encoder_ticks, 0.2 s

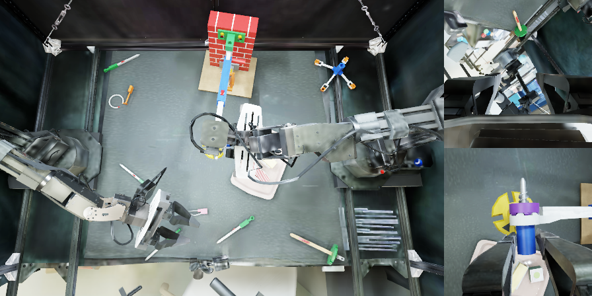R joints 8 -4 5 -19 62 19, -6 -28 269, 22 48 -85, 97 -12 19, 18. L joints -36 -9 39 -80 -21 -70, -212 56 229, -23 -88 -41, 68 -45 58, 44. Camera -165 -10 877, 23 -1 -97, -1 -100 1
2142,2008,2100,1827,2753,2260,18,1639,1944,2487,1139,1809,1248,44

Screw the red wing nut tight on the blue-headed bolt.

2142,2008,2100,1827,2753,2260,0,1628,1952,2491,1198,1876,1211,44
